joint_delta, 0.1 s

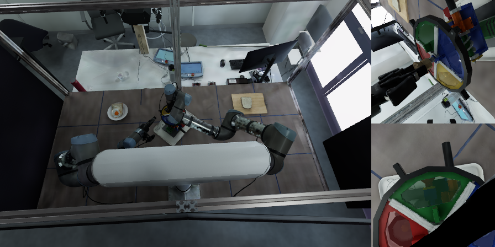R joints 41 -18 76 -112 117 -160, 552 53 306, 1 0 -100, -61 79 -1, 42. L joints -24 -94 -127 -142 -61 84, 457 198 366, 78 -47 -41, -5 61 -79, 22. Camera -192 -6 1651, 42 -3 -91, -7 -100 0

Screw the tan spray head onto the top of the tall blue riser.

R499495508498500501461 L500500500500500500499
